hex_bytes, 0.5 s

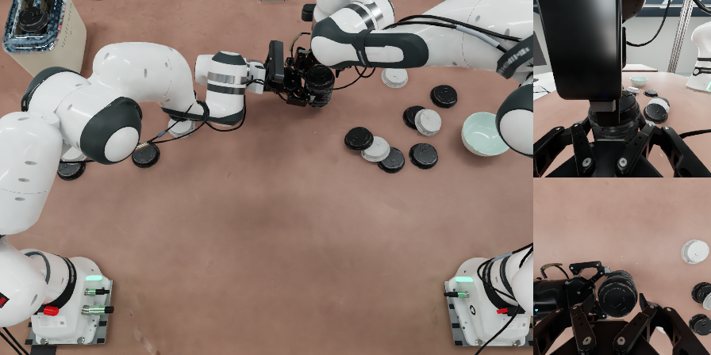R 138 895 651, -1 100 0, 100 1 2, 89. L 146 933 648, 97 22 1, 1 0 -100, 84. Camera 1034, -1 93 36, 100 1 0

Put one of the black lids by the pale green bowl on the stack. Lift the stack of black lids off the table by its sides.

8099356DA8008008000017FF8038138008008002DB
